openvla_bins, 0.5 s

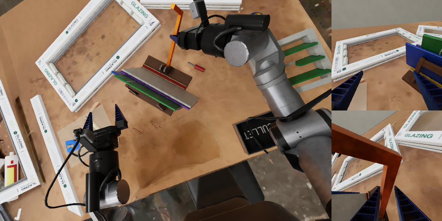R 33 -280 609, -66 -44 61, 75 -49 45, 30. L -228 0 600, -20 -91 37, 95 -27 -17, 103. Camera 692, -22 -8 -97

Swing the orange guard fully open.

134 122 138 123 124 141 70 128 128 128 128 128 128 255
